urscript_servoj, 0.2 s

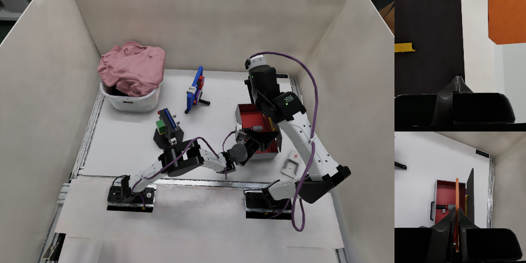R joints 33 79 97 -53 33 -3, 336 -201 366, 87 -9 -48, 11 -93 36, 4. L joints -74 139 87 69 -31 -92, 233 -296 224, 72 -65 26, -6 31 95, 0. Camera -200 26 988, 49 0 -87, 4 -100 2
servoj([0.5741, 1.3707, 1.6844, -0.9252, 0.5823, -0.0585]) # right
rq_move(244) # right
servoj([-1.2892, 2.4206, 1.5134, 1.2035, -0.5345, -1.6036]) # left
rq_move(255) # left

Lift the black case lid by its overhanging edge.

rq_move(255) # right
servoj([-1.2919, 2.4194, 1.5148, 1.1863, -0.5244, -1.5938]) # left
